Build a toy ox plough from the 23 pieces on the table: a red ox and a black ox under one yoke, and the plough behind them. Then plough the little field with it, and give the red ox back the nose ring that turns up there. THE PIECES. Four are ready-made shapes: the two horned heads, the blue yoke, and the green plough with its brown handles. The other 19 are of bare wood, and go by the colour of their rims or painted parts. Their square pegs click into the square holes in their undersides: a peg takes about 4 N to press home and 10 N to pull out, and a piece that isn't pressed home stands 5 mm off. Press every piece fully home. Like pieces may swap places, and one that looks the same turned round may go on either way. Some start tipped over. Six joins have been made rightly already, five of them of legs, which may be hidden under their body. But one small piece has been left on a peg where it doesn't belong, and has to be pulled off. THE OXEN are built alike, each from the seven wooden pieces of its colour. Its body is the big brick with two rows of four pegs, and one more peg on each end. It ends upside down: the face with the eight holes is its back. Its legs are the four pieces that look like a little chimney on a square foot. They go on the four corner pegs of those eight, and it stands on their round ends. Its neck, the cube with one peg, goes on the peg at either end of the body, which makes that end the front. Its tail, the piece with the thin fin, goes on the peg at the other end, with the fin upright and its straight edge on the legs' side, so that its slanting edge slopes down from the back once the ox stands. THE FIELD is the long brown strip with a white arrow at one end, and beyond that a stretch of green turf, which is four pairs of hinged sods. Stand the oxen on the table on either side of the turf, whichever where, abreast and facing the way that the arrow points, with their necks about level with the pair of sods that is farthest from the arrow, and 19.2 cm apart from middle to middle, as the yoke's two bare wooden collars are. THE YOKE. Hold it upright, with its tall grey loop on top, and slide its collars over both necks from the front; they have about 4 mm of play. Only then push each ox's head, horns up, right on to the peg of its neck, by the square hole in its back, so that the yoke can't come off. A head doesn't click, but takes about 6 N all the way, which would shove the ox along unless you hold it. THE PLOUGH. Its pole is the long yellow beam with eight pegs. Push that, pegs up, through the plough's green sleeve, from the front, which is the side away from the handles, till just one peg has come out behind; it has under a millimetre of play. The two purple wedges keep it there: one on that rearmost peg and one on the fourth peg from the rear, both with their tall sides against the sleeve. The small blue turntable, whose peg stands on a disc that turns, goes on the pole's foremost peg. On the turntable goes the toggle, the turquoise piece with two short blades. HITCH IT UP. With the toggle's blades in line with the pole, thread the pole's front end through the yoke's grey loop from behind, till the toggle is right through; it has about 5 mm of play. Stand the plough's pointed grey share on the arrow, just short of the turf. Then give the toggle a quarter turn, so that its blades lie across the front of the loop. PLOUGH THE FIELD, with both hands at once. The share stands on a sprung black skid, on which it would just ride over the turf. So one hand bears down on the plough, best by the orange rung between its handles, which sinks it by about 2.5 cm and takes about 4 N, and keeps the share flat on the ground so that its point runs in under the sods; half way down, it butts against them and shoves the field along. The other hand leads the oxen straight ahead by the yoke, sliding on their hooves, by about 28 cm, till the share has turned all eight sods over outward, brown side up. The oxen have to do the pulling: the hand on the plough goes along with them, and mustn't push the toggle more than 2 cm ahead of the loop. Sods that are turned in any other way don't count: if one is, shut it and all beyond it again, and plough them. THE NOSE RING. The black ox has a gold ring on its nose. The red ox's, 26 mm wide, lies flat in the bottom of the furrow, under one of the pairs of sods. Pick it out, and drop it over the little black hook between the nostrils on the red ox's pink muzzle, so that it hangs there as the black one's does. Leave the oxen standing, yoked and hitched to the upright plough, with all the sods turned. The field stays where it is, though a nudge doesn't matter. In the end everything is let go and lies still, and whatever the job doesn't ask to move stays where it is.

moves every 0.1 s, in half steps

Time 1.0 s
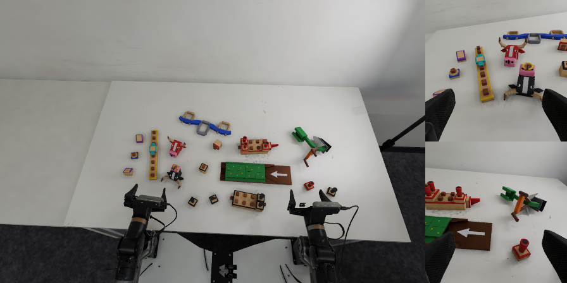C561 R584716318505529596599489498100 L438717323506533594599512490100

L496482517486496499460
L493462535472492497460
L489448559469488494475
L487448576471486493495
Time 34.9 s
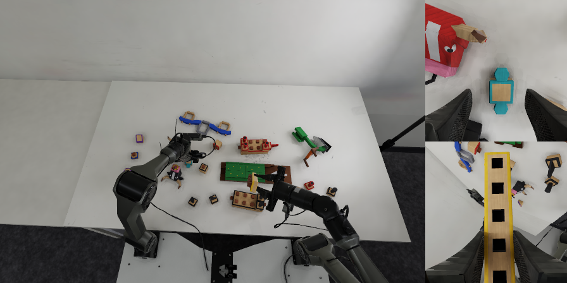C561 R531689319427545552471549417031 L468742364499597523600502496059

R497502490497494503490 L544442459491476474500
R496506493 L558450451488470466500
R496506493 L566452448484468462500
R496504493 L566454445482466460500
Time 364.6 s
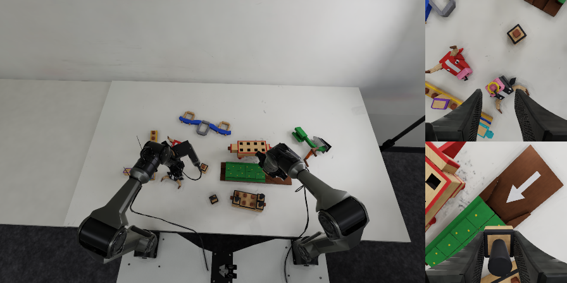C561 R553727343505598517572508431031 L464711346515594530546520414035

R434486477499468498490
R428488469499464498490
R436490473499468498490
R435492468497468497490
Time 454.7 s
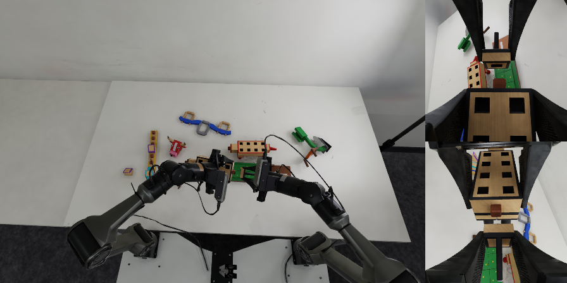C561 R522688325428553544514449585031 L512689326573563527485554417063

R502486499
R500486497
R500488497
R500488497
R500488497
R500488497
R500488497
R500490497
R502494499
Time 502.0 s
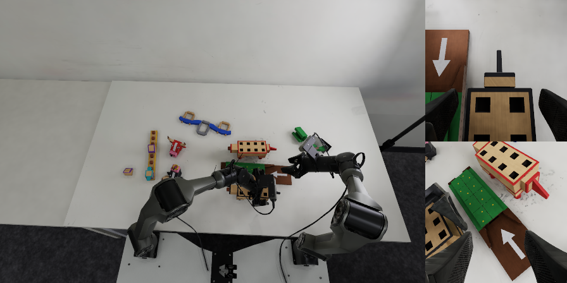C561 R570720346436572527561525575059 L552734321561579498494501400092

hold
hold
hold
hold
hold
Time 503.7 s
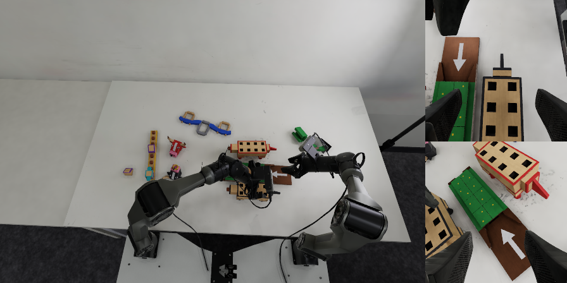C561 R570720346436572527561525575059 L546717325562579501499502400084

L463470580505468496500
L466486575504470499500
L466494578503468500500
L463498580503466500500
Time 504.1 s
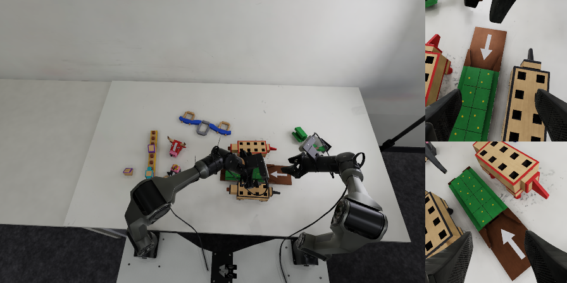C561 R570720346436572527561525575059 L540716336560579511515502401084

L463500580503466500500
L462504583504466499500
L460508583503466500500
L458510581502466499500
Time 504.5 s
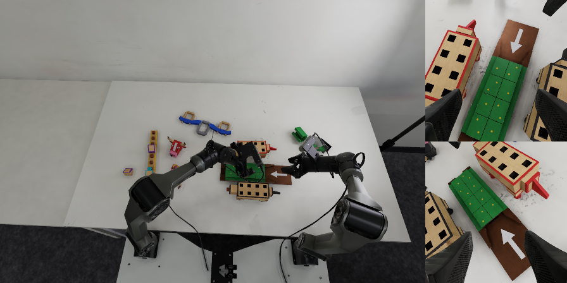C561 R570720346436572527561525575059 L534717349556580522532503405084

L454512580502466499500
L451510579503466500500
L450510578503466500500
L447512578503466500500
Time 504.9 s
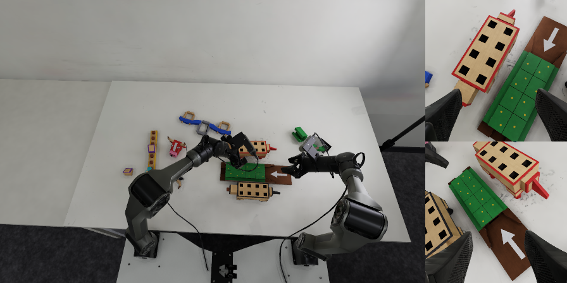C561 R570720346436572527561525575059 L526720361550581531549503413084

L445510577503466497500
L446508576503468497500
L442506574503466497500
L441508573503466497500
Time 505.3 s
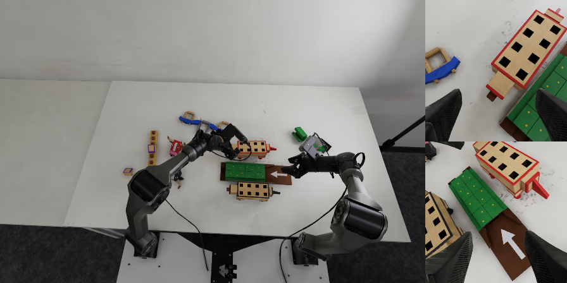C561 R570720346436572527561525575059 L517722372544581539564502423084

L439506571506466498500
L437506571506468498500
L435506569506468495500
L433506566505468496500
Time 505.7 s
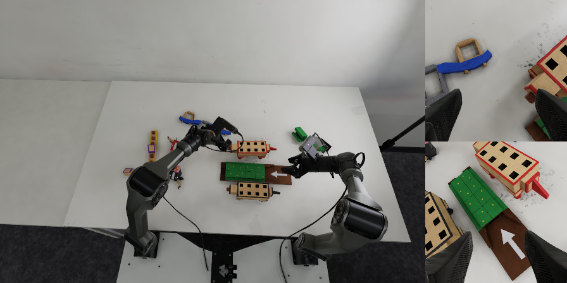C561 R570720346436572527561525575059 L507724383537580547577502436084

L432506565505468496500
L429510562505468496500
L427510563507468496500
L429518556505470496500
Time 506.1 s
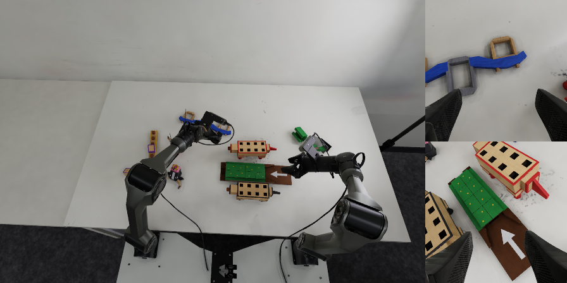C561 R570720346436572527561525575059 L495726392529579554587502450084

L436524548503472497500
L444528539500476500500
L456524531500482500500
L469522526500488500500
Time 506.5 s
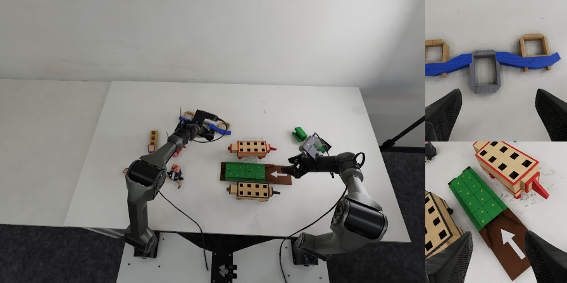C561 R570720346436572527561525575059 L486732398522581555592501461084

L482518523503492500500
L490516519504494499500
L493514516
L493512516503496500500
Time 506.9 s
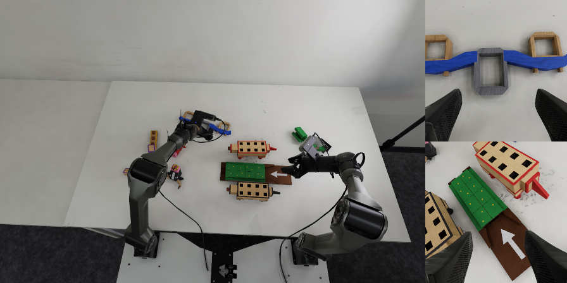C561 R570720346436572527561525575059 L485736399521581555593501464084

L492512515
L492512515
L492510515
L495504512503498500500
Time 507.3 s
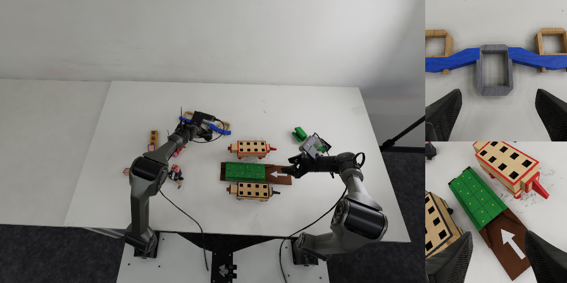C561 R570720346436572527561525575059 L484739400520582554594501465084

L496498511
L498494510
L499494508
L498494507
L498494507
L498494507
L498494507
L497496505
L497496505
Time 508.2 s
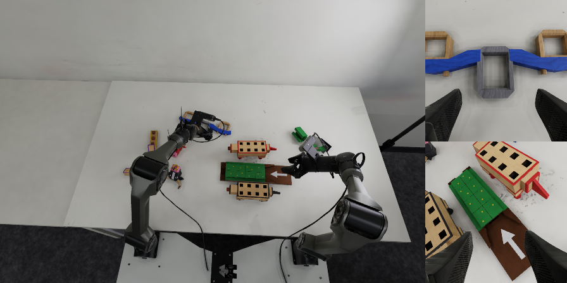C561 R570720346436572527561525575059 L484739401519582555594501465084

L497496505
L497496505
L497496505
L497496505
L497496505
L498496504
L500498503
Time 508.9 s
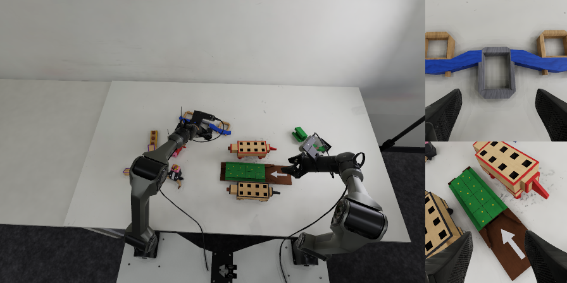C561 R570720346436572527561525575059 L483739401519581555594501466084

L500498503
hold
L501512507
L500524513502498499500
L500520513
L502518514
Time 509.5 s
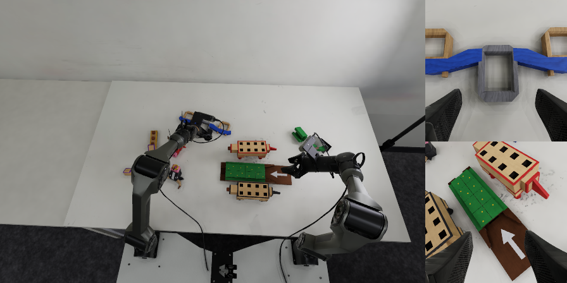C561 R570720346436572527561525575059 L483742402519581555594501466084

L506516516
L507516518
L505510512
L503508510
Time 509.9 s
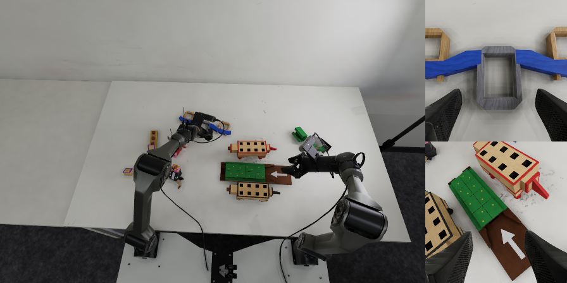C561 R570720346436572527561525575059 L484745404519581555594501466084

L505508512
L506510513
L504512515
L505510512
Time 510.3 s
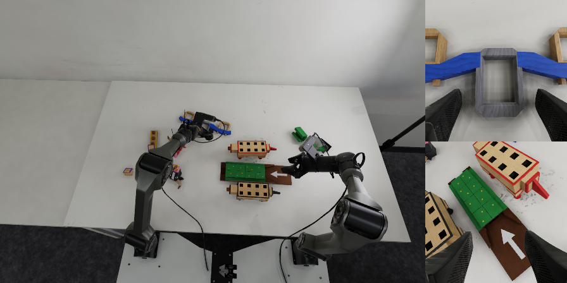C561 R570720346436572527561525575059 L484747406519581555594501466084

L504504507
L502500506
L501496504
L501496504
L501496504
L501496504
L501496504
L501498504
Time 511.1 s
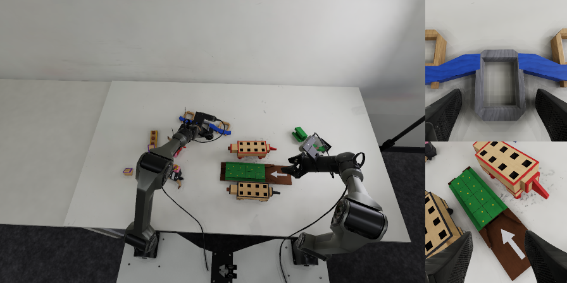C561 R570720346436572527561525575059 L484748406519581555594501466084

hold
hold
hold
hold
L502500499502500499460
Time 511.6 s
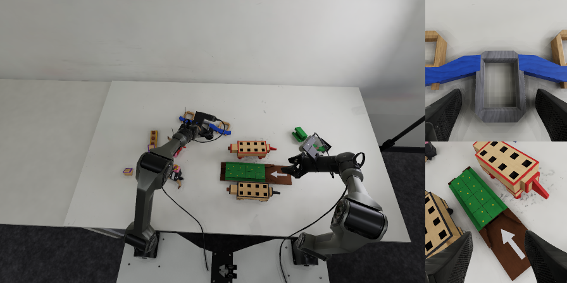C561 R570720346436572527561525575059 L485747407519581556594501466076

L502500499502498499460
L500500497500498500460
L499502496498500501460
L501504494498500501460
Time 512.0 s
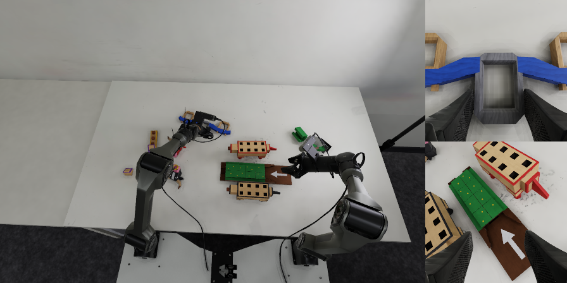C561 R570720346436572527561525575059 L485747407519580557594501467054

L501502494498500501460
L501502494
L501502494
L501502494
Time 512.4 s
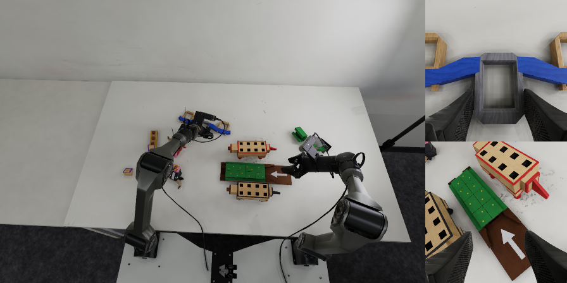C561 R570720346436572527561525575059 L484747407519580557594501467054

L501502494
L501502494
L501502494
L501502494
L501502494
L499502496
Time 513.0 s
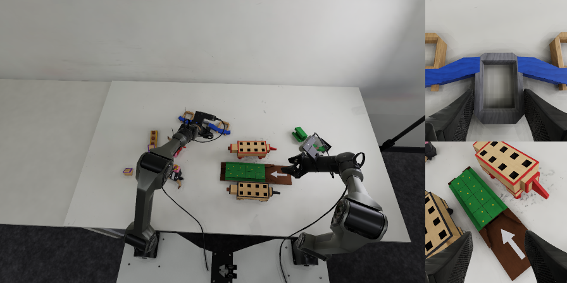C561 R570720346436572527561525575059 L484747407518580557595501467054

L499502496
L499502496
L499502496
L499502496
L498470494499500498490
L498438491497498497490
L499402483498490488490
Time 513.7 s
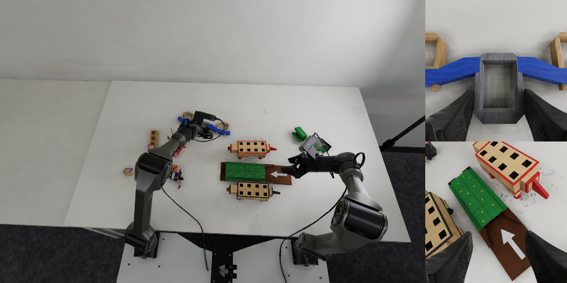C561 R570720346436572527561525575059 L484744405518582555595501468054

L503376479502484477490
L504364471503476466490
L502372459498472460490
L501388448493470457490
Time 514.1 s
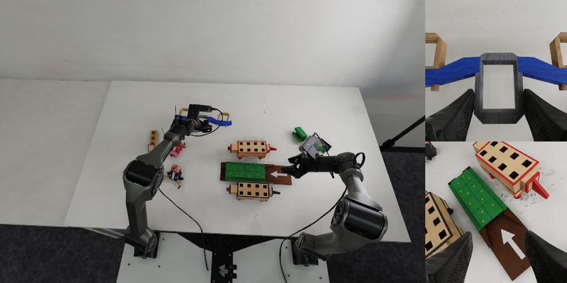C561 R570720346436572527561525575059 L484723400523579557597486480054

L501398445490470456490
L503410441488472458490
L504418439485472457490
L507430440483474457490
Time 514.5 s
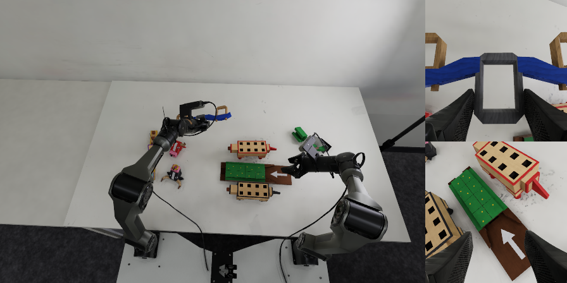C561 R570720346436572527561525575059 L484709390531577556593464498054

L509438438483474457490
L511448439478476458490
L513456440477476460490
L515464443475478461490
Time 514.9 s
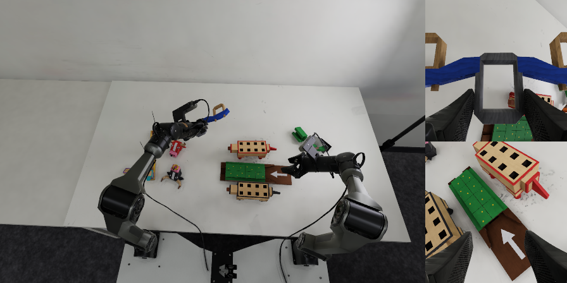C561 R570720346436572527561525575059 L484702380540577551583446517054

L516470445474480462490
L519478448471480462490
L522482451469480463490
L523488452468482464490
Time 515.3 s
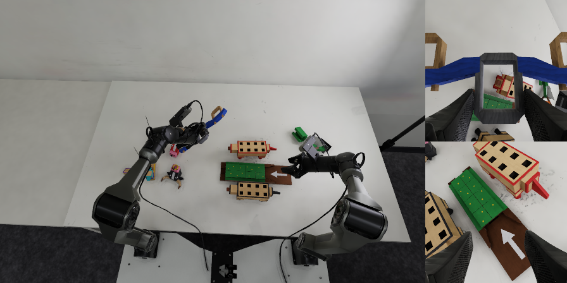C561 R570720346436572527561525575059 L487701371548577543568437536054

L523490455466482466490
L524494460465484467490
L525498461466484468490
L527502464464484470490
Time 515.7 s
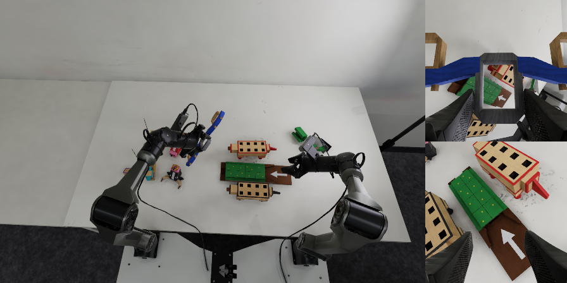C561 R570720346436572527561525575059 L489702364556576532554437556054

L527504467463484471490
L527506470461484472490
L527510473459484472490
L528516474457484473490
